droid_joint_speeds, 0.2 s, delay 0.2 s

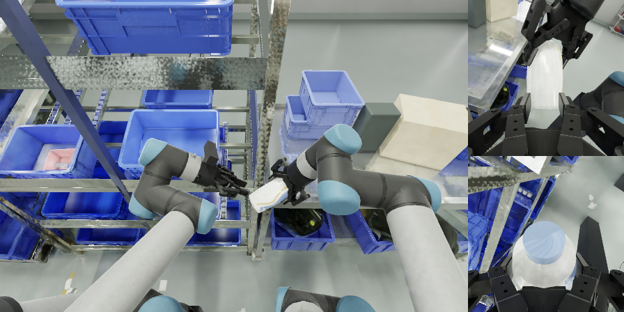R joints -190 -119 121 -96 -67 50, 335 -77 318, 12 37 -92, -84 -46 -30, 68. L joints -204 -109 133 -144 -142 30, 325 38 350, -3 -85 -53, -93 -17 31, 36. Camera -74 65 946, 66 0 -75, 0 -100 0

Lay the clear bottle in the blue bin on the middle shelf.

[0.00, 0.00, 0.00, 0.00, 0.00, 0.00, 0.66, -0.14, 0.10, 0.05, -0.30, 0.07, -0.17, 0.00]
